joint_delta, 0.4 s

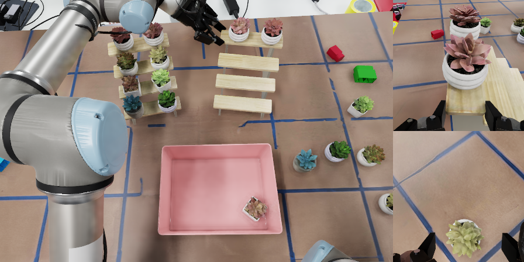R joints 50 -99 143 -135 -112 90, 263 -553 92, -24 -29 -93, -77 64 0, 83. L joints -99 -146 -45 -79 40 91, 778 -81 178, -12 -76 -64, -99 15 0, 51. Camera 165 -18 802, 41 3 -91, -1 -100 -4

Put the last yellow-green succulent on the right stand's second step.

R501555521424500499501 L500500500500500500460
